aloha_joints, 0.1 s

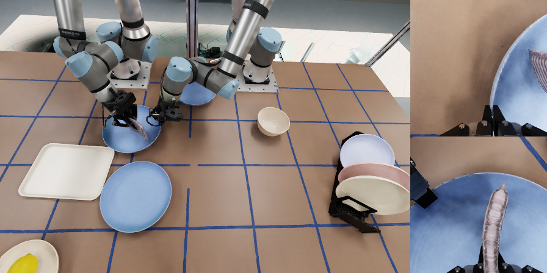R joints 74 -89 147 -154 -68 -75, 391 -244 49, 20 34 -92, 87 -50 0, 6. L joints -127 -117 -117 -20 77 -51, 359 -140 37, 7 -36 -93, 20 -91 36, 4. Camera 813 17 707, -50 6 -87, 2 100 6
[-2.216, -2.035, -2.038, -0.344, 1.338, -0.894, 0.04, 1.288, -1.559, 2.563, -2.691, -1.187, -1.317, 0.07]

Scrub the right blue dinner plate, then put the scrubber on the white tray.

[-2.216, -2.035, -2.038, -0.344, 1.338, -0.894, 0.00, 1.289, -1.613, 2.615, -2.688, -1.188, -1.317, 0.00]
